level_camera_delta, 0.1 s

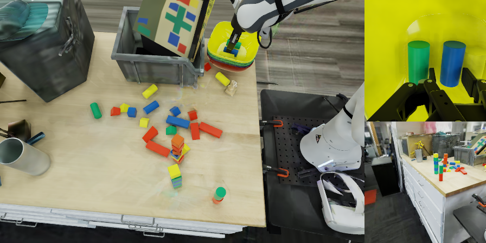R 200 737 733, -14 99 6, -38 0 -92, 41. Camera 824, 0 89 46, 100 0 0

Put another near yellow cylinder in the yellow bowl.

R498500502500500500499
